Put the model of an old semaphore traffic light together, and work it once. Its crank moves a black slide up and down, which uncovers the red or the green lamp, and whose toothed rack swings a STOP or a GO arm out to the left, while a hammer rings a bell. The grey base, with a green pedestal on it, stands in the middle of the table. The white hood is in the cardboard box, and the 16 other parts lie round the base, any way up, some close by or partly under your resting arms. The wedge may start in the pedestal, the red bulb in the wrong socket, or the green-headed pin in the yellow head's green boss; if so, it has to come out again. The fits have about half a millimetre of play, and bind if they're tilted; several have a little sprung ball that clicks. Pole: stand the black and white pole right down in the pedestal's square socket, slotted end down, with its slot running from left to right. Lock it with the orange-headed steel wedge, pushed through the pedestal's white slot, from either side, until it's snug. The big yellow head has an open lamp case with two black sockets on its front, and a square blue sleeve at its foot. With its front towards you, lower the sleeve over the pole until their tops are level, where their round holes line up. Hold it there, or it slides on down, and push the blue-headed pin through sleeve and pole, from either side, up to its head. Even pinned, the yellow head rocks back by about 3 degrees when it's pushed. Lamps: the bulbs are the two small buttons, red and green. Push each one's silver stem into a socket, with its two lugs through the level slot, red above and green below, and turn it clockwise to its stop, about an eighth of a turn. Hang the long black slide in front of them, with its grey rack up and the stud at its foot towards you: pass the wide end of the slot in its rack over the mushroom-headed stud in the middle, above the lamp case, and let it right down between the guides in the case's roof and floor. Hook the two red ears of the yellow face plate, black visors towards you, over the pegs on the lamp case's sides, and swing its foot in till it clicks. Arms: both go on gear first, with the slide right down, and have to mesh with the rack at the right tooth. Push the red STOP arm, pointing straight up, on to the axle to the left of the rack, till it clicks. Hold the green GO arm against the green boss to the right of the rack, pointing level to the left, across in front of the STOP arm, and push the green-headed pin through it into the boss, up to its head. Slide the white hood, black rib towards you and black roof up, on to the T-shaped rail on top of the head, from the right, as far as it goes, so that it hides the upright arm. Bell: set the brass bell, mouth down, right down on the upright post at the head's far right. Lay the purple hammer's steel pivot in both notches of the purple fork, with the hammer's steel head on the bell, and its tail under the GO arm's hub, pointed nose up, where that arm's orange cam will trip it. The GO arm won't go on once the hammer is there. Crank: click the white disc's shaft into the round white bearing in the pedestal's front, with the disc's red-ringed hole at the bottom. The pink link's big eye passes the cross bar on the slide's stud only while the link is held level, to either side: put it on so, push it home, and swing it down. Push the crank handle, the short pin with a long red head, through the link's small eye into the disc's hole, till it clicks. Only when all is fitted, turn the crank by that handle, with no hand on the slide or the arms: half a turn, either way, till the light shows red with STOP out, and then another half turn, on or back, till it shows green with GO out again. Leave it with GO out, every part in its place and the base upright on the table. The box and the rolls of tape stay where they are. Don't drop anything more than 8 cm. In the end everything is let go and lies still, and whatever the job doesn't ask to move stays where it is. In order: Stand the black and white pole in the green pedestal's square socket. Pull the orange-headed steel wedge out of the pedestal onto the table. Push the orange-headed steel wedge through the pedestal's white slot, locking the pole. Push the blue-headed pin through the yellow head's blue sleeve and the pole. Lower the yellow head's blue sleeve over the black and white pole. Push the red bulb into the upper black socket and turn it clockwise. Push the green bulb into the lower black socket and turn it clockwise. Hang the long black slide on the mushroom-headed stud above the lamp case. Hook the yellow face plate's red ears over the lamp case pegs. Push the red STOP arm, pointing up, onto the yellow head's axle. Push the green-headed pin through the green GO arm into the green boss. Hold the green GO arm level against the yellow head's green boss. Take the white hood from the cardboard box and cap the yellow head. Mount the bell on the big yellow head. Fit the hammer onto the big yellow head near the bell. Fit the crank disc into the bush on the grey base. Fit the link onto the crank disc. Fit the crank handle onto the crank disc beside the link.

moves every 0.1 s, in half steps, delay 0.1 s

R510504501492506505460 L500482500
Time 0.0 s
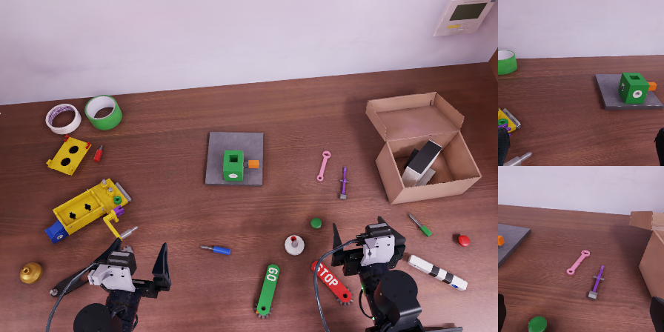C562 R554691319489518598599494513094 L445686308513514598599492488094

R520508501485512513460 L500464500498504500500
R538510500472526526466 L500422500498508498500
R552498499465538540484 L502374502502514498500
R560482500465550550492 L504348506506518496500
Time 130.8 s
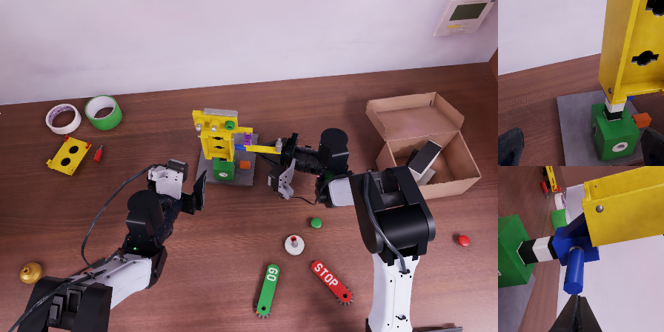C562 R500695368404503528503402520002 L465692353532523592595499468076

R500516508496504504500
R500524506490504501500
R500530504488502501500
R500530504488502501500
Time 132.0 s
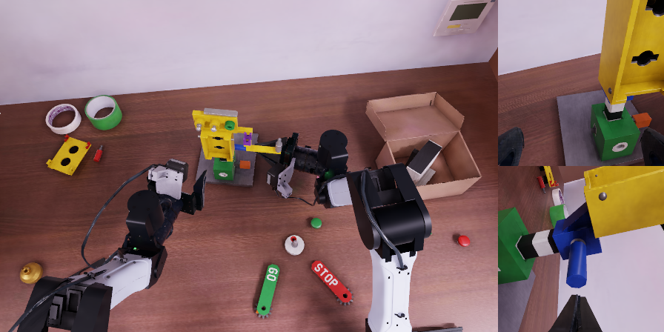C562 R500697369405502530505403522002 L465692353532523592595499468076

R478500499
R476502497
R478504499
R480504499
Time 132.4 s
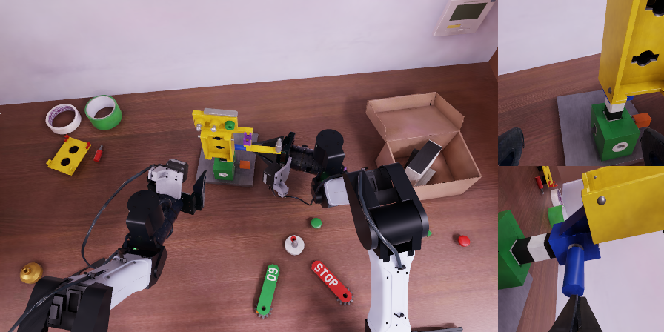C562 R498696369405502530505403522002 L465692353532523592595499468076

R486504499
R490502497
R490502495
R490502495
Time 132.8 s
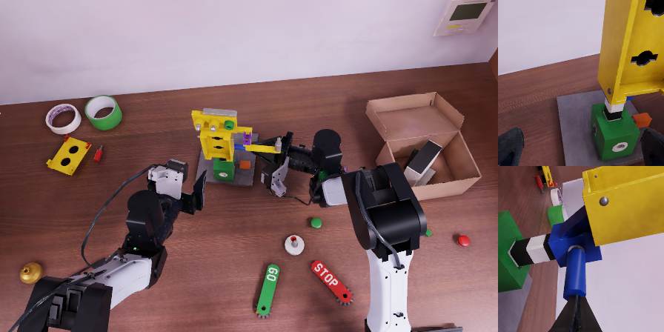C562 R497697370405502531505403522002 L465692353532523592595499468076

R490502495
R490502495
R492500496
R492500496
R492500496
R492500496
R494502496
R494502496
R490502493
R486502493
R484502493500498498500
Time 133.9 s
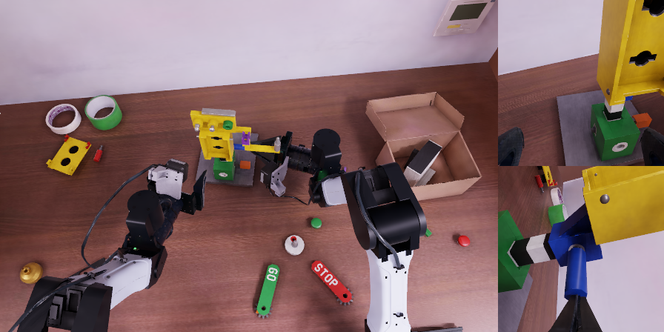C562 R497697370405502531505403523002 L465692353532523592595499468076

R481502491
R484500493
R490498495
R490498495
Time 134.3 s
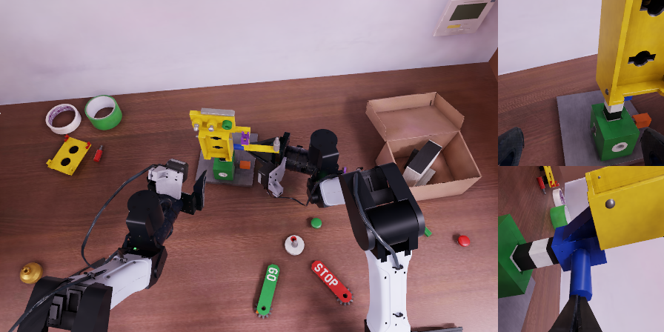C562 R496697370405503531505403524002 L465692353531523592595499468076

R490498495
R490498495
R490498495
R490498495
R490498495
R498498496 L484494493500502498500
R506498498 L469486484502504496500
R514500499502500498500 L440468464506510494500
R524500499 L423442449513516491500
R538498498500502500523 L413426441519524491500
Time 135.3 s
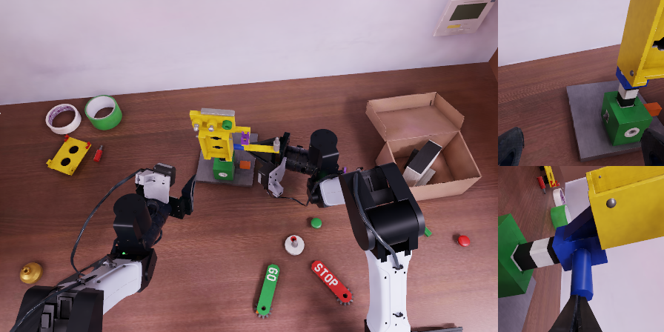C562 R496698370405504531504403524002 L454691349530524592595496470076

R550498497502502500523 L420426435519530491500
R575496493500504500511 L428432429517536491500
R599494492498508500500 L436434428517538491500
R623476514494522496519 L460440439516536495500
